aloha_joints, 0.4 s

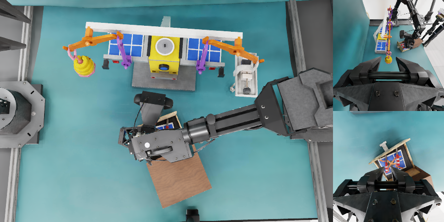R joints 12 40 -24 -9 79 115, -83 34 52, 18 -6 -98, -18 -98 3, 22. L joints 90 -46 43 120 -95 -92, 114 290 308, -6 -86 -51, -100 6 2, 49. Camera -150 0 778, 20 -1 -98, -2 -100 0
[1.569, -0.797, 0.743, 2.097, -1.664, -1.602, 0.79, 0.210, 0.699, -0.417, -0.158, 1.387, 2.010, 0.34]

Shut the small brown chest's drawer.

[1.569, -0.797, 0.743, 2.097, -1.664, -1.602, 0.79, 0.195, 0.621, -0.449, -0.189, 1.434, 1.901, 0.35]
